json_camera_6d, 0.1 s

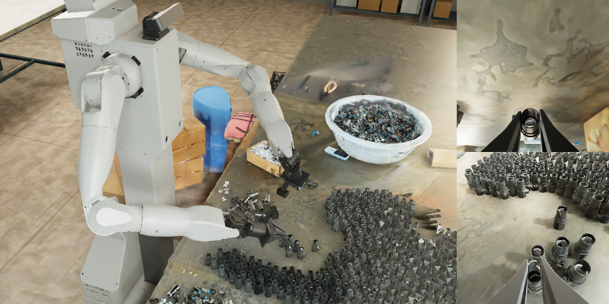R 199 300 1779, 88 21 42, 22 59 -78, 14. L 291 144 2028, 27 56 78, -76 -37 53, 19. Camera 1310, 0 -83 -56
{"right": {"position": [0.199, 0.300, 1.779], "rotation": [0.413, -0.779, -0.472, 0.225, 0.589, -0.776], "gripper": 0.014}, "left": {"position": [0.291, 0.144, 2.028], "rotation": [-0.591, 0.738, -0.327, -0.760, -0.372, 0.533], "gripper": 0.019}}

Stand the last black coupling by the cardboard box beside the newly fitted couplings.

{"right": {"position": [0.196, 0.303, 1.781], "rotation": [0.366, -0.789, -0.493, 0.218, 0.588, -0.779], "gripper": 0.010}, "left": {"position": [0.291, 0.144, 2.028], "rotation": [-0.591, 0.737, -0.327, -0.759, -0.372, 0.534], "gripper": 0.016}}
